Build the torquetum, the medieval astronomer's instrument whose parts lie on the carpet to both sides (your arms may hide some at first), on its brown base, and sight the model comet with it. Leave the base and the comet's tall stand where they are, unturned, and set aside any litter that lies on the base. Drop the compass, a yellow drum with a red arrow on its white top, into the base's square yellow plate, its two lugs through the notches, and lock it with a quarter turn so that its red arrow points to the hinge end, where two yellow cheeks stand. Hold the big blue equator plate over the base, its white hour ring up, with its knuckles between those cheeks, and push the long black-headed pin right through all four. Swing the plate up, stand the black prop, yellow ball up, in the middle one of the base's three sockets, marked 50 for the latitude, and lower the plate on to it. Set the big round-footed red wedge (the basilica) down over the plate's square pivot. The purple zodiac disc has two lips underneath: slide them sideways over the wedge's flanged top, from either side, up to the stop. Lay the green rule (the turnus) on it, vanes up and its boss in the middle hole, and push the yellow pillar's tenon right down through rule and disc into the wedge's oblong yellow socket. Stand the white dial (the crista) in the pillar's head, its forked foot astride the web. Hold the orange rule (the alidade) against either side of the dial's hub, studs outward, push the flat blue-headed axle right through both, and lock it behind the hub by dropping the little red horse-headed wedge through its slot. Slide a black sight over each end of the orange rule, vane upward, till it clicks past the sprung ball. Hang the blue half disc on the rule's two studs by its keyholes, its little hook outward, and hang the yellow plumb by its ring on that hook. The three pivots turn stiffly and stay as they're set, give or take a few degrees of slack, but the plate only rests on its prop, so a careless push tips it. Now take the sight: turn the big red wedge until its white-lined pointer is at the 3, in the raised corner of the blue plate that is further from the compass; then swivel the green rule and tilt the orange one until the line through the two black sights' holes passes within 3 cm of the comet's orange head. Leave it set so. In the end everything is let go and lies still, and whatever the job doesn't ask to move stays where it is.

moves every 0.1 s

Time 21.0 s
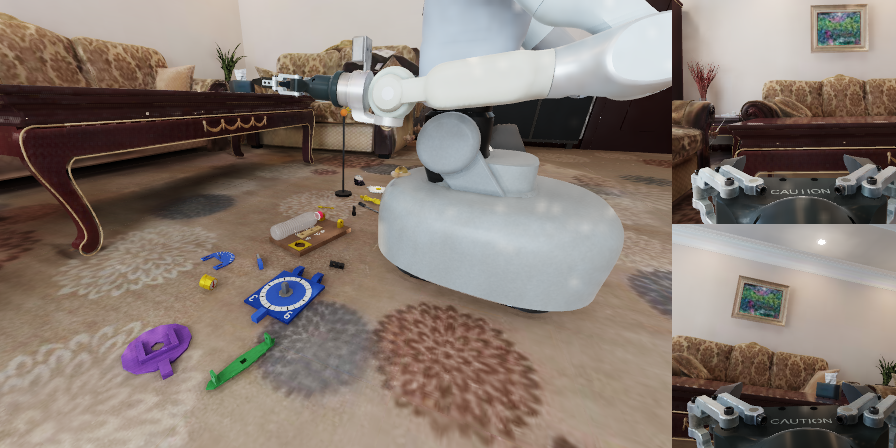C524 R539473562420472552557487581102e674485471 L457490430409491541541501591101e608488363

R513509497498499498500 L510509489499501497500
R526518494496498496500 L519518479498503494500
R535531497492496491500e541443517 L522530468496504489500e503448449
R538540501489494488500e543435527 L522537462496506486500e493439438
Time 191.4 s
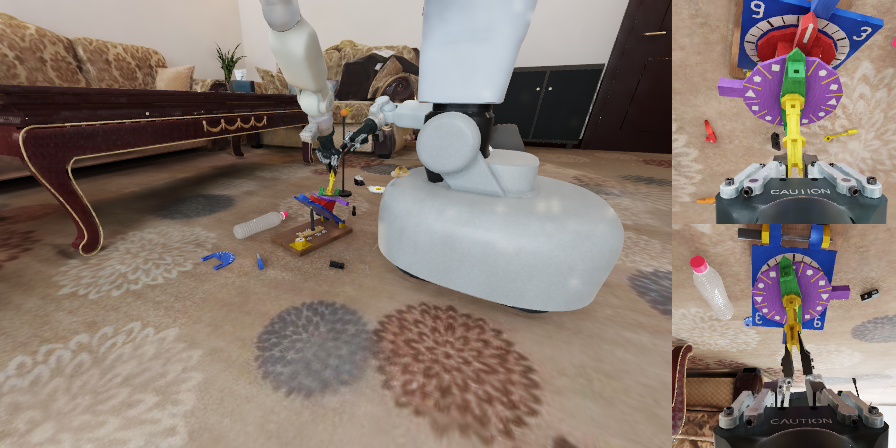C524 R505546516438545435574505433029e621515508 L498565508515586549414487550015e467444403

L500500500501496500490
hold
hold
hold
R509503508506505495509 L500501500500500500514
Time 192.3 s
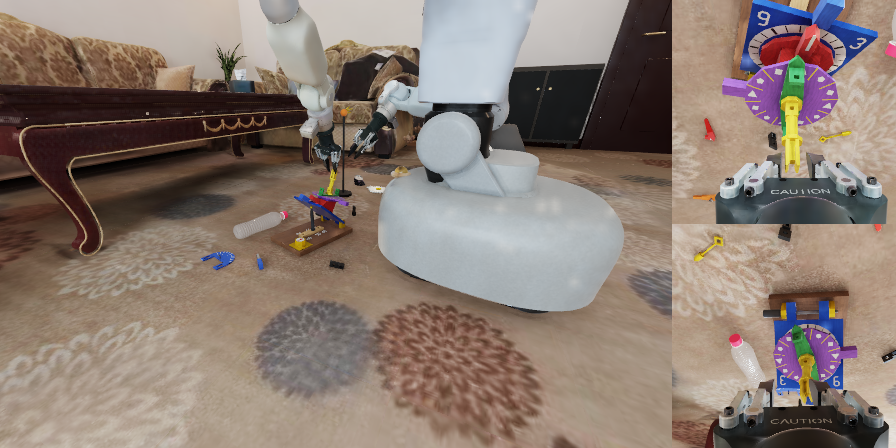C524 R517552529441575469559513420037e638510509 L497559504513586549411488545026e468442396

R535514531528510487500 L500465469498488493500
R536517535529508488500 L502478463495473487500
R536519535530506488500e529484506 L505491460492461481500
R536521536530503488500e525486502 L507504456492458479508
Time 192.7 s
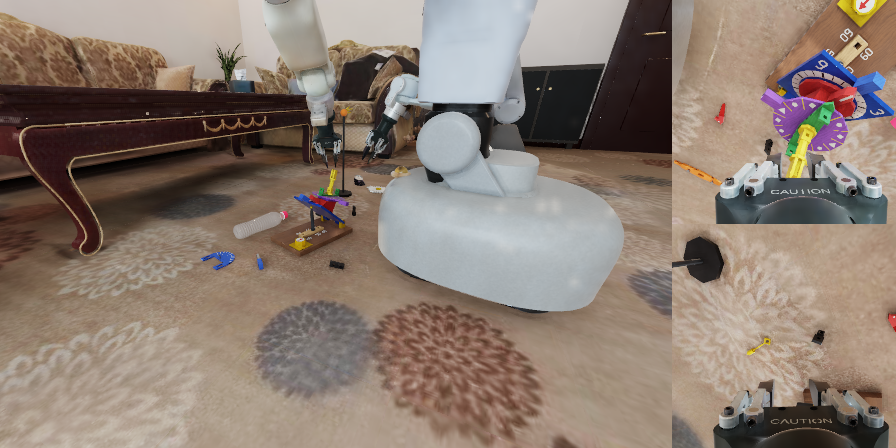C524 R533560547456589513554538424037e651504510 L496553487510588546401511500027e471441376

R536523534530499488500 L501507457493457481508
R536526536529497489500 L498511457493456481505
R536529535528494489500e517494477 L494513458494456481500
R538532536527492489500e516496472 L488516460494455482500
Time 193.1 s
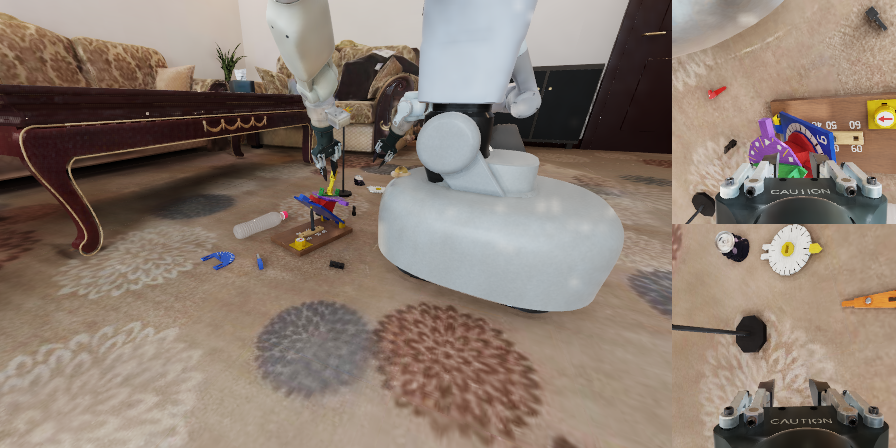C524 R547569565467580551565558451037e659500507 L494558469507591542430534438033e479446359

R538535534525491489500 L484518460494455483500
R538536537525487487500 L480520463494455484500
R537537537524484486500e511492496 L475522462494454484500e519508477
R537538538523482486500e508494498 L471523465495454485500e518510480
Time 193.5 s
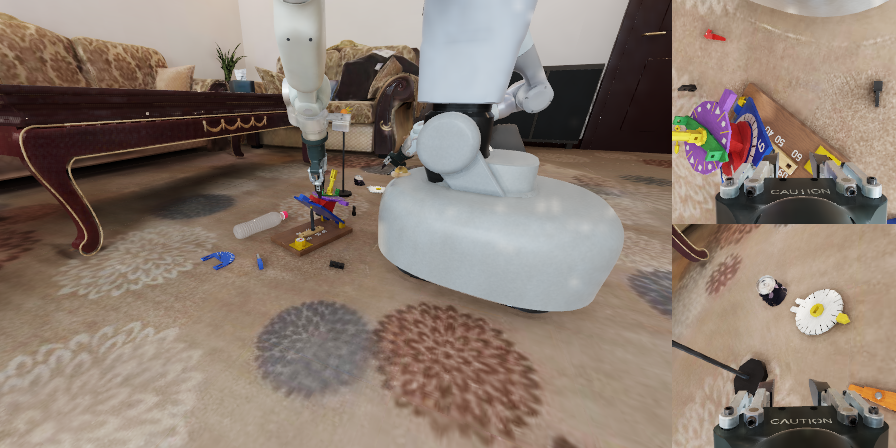C524 R558579579466563570579559485037e664497505 L488565456504592538486538409033e485447350

R539541538521482485500 L468525465495453486500
R537541541519478482500 L465526469496453487500
R534541541517476480500 L462527470496453487500
R531541543515474477500e491497529 L458529472496453487500
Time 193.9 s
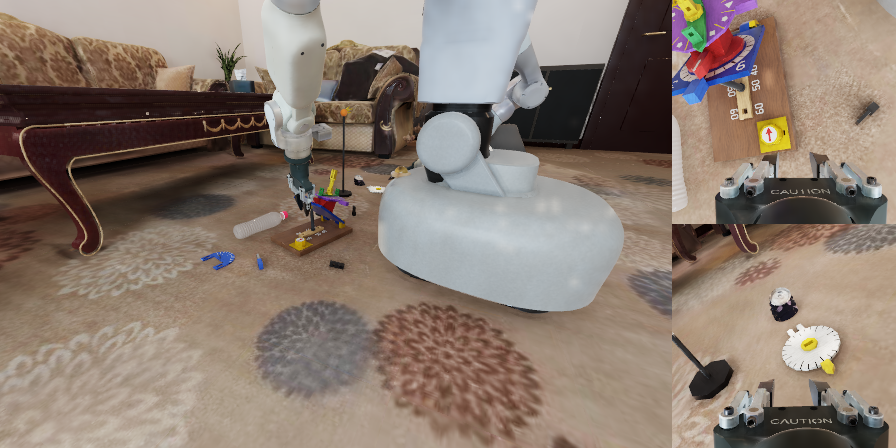C524 R571594595456550574588538527037e665493513 L476576443501594533557527422033e489450346

R529543542513473475500e486499531 L455529475497452488500
R520534541510478477500 L453530479497452489500e505525505
R511527537507481478500 L451532480497453490500e505529509
R501513519503489488500 L451533486499452490500
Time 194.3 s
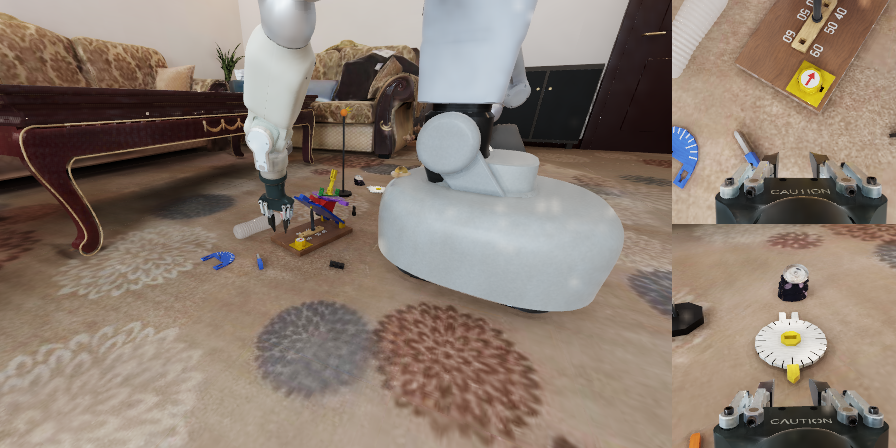C524 R578608610449557564579503561037e659493527 L458588435497596529597510480033e490459348

R502504507501498496500 L451535486498452490500
R500504496 L460534491498464493500
R499502497 L469533496499476496500
R498502497 L483520496499488499500
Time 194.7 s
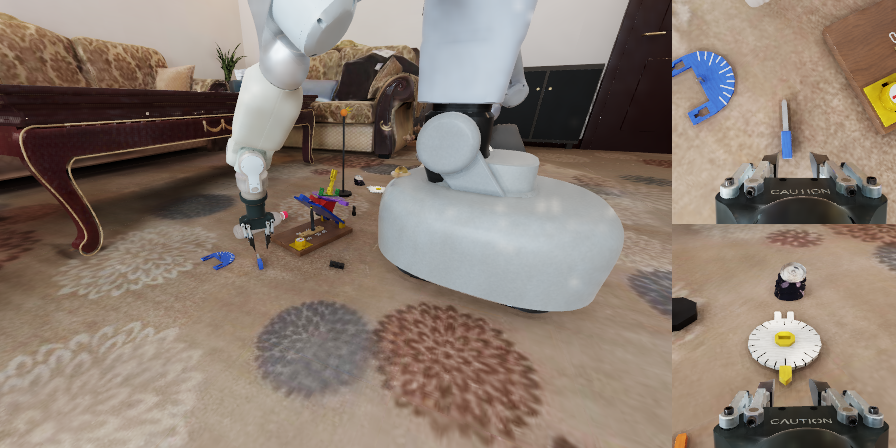C524 R579608613450558564578499562037e658492528 L443602433493596525594498534033e491472358

R498502497 L492507495499496500500
R499502498 L497500497
R500501499
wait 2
R494507506
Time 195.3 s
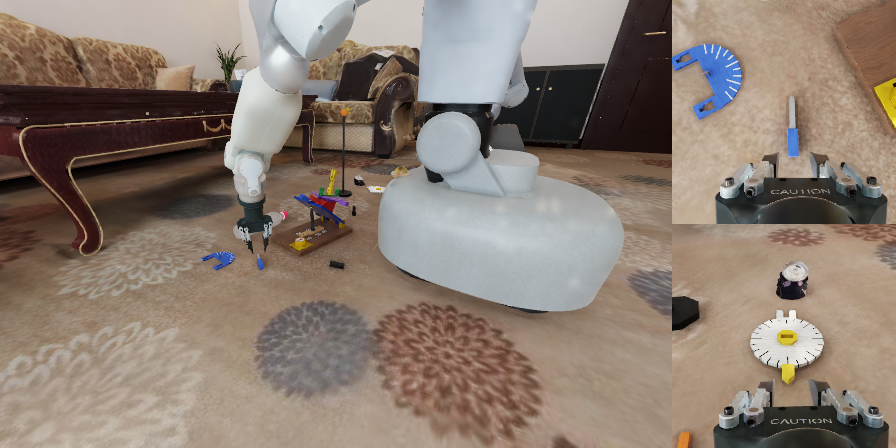C524 R578609613449558564578500562037e657493528 L442603432493597525593498536033e491473358

R489513512
R492509511
R496508510
R495509510
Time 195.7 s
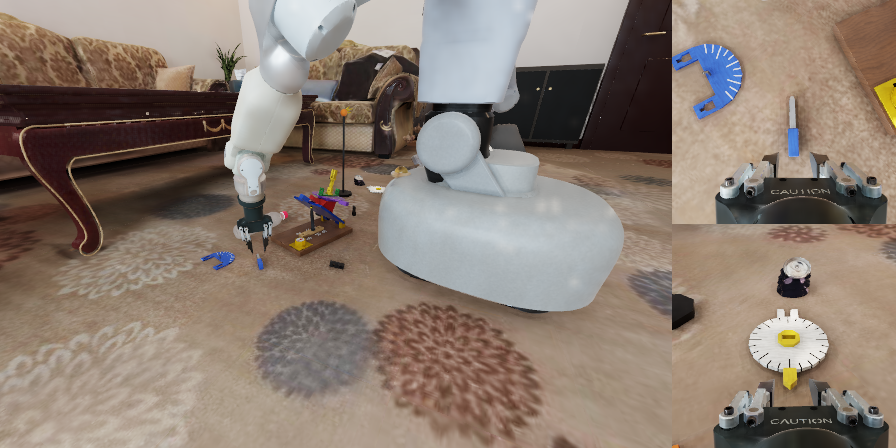C524 R575613616449558564578500562037e652496529 L441603432493597525593498536033e491473358

R494508509
R496506508
R497506506
R497505505
